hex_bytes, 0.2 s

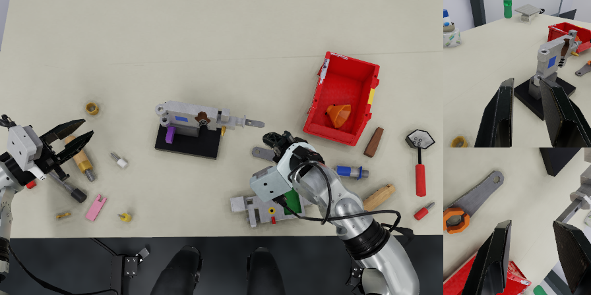R 97 717 197, -36 79 49, -57 -61 55, 36. L -237 640 204, 77 12 63, 64 0 -77, 22. Camera 823, 0 97 26, 100 0 0

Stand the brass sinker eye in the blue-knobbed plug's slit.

75B71E7ED9057F896B8CF800800800800800800B8A
